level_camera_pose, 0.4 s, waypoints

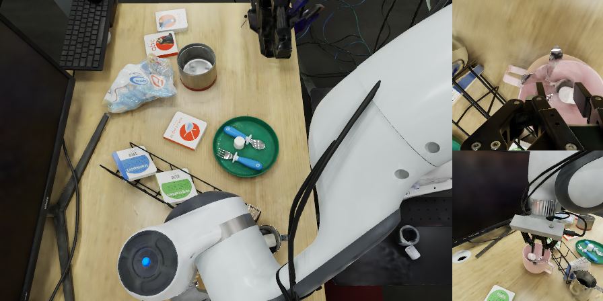R -82 715 20, 1 100 0, -92 1 -39, 37. Camera 851, 0 93 37, 100 0 0
R479679255501600500408501461037

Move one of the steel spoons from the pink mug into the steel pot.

R483684247500600500407500464037
